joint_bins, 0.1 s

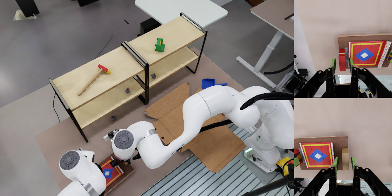R joints 46 48 34 -63 -36 106 76, 348 288 80, 19 1 -98, 7 -100 0, 43. L joints 6 -32 5 -159 3 127 4, 338 468 81, 0 0 -100, 6 -100 0, 44. Camera 9 392 1150, 44 -32 -84, -60 -80 0

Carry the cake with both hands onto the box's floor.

128 128 128 127 128 129 128 128 128 129 128 127 128 130 128 128
